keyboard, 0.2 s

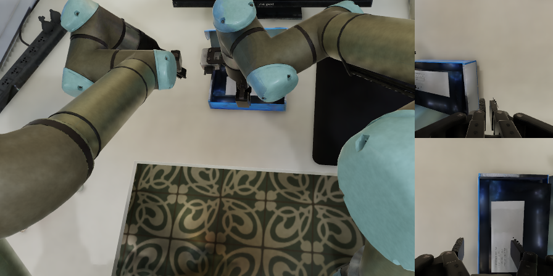R -31 814 476, 1 100 8, 13 -8 99, 64. L -201 803 540, 47 88 7, -87 46 17, 8. Camera 902, -15 91 39, 99 16 0

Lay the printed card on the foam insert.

R> a1 r3 s10
